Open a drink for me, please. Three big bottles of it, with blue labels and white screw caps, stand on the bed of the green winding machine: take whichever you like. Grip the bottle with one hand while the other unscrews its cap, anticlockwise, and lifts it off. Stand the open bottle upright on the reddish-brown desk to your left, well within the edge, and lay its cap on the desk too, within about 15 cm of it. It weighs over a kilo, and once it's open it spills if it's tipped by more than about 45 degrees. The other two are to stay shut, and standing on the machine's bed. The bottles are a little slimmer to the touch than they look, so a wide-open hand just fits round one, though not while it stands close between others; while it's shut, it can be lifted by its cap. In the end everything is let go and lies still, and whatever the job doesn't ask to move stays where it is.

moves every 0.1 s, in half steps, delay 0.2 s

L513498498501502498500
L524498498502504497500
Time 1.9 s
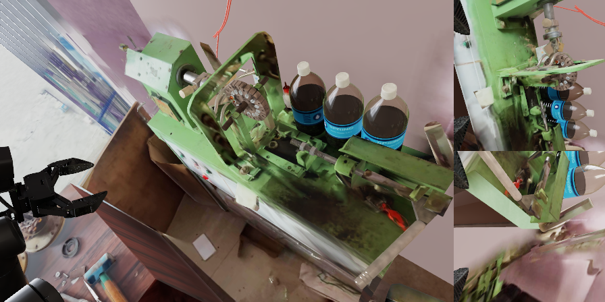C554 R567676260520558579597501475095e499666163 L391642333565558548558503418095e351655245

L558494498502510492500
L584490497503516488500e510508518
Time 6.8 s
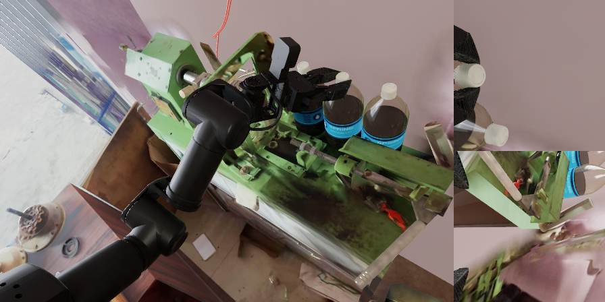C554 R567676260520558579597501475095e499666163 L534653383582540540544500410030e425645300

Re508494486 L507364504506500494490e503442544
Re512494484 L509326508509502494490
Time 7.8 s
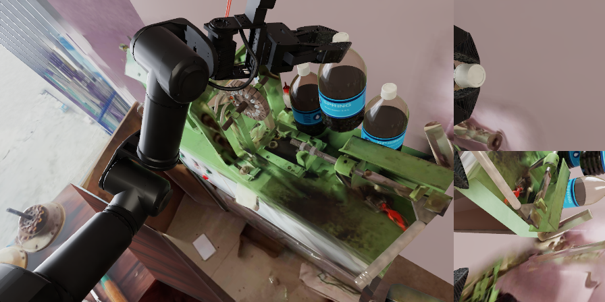C554 R563675263512558580599501484095e504665161 L530616371587542527531498405029e421626314

R423486577498446499500 L454504376505546496490
R422486579499442497500 L454512380506546494490
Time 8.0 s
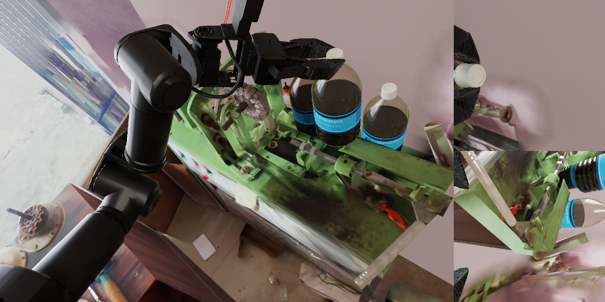C554 R557675269501559581600501498095e512664160 L526617359590542513516498401029e414629315

R421492571501442498500 L453530389505546496490
R424494564502442501500 L454544392502546497490
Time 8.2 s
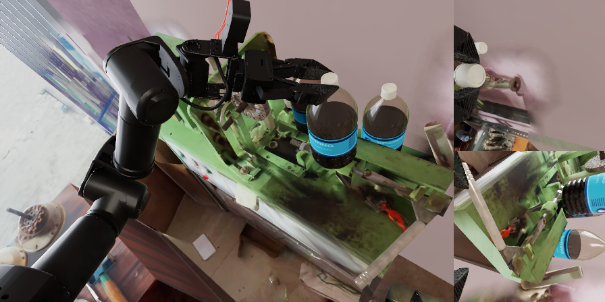C554 R548673277485559579598501518095e521662163 L521619346591541498499498400029e406631314

R424502552504444505500 L456560400502544497490
R427504547507444504500 L457568406502544497490
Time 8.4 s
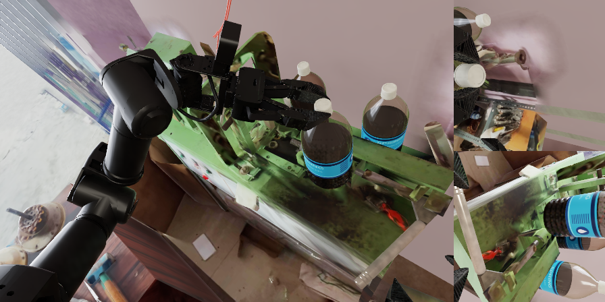C554 R540673284468559574592501539095e529660167 L516623334590541483482498402030e398634313

R428512533507444507500 L457576413501542498490
R431514528506444509500 L459580414501542498490
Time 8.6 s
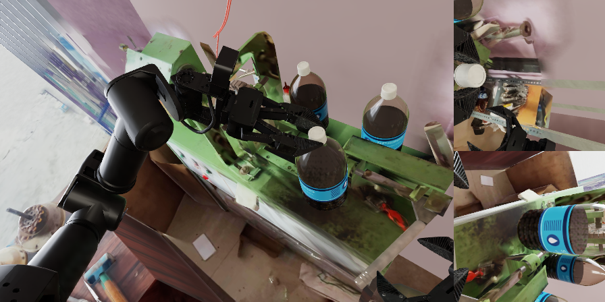C554 R531673288452557567582501557095e535658171 L512630324586540468466499406030e391636311

R440518517507450511500 L459578414501542498490
R443516512509456512500 L458578416499542497490e485534470
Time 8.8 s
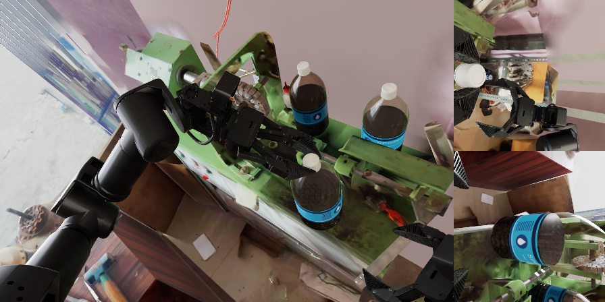C554 R523674291438554557568501574095e539657176 L507639315580540456452499412030e386639309

R456516506507466511500 L465566427499536497490e495532474
R463512503507472511500 L475554438498530496490
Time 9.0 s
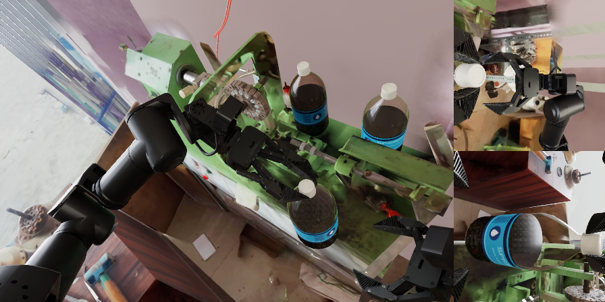C554 R518676292429551548556501583095e541657181 L504645309575541447443499418030e383640307

R478504505505482508500 L485526456498520496490
R485502505503490507500 L492514474499512497490
